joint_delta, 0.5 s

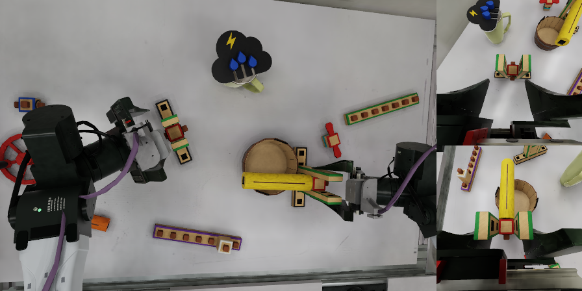R joints 8 105 72 -45 -59 -75, 338 -128 104, -2 87 -50, 100 1 -1, 63. L joints 6 106 81 -33 56 56, 440 239 146, 40 -77 -50, -90 -43 -5, 85. Camera 449 208 702, -5 -17 -98, 4 -99 16

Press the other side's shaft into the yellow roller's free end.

R501502493502509498488 L491505481501504493501
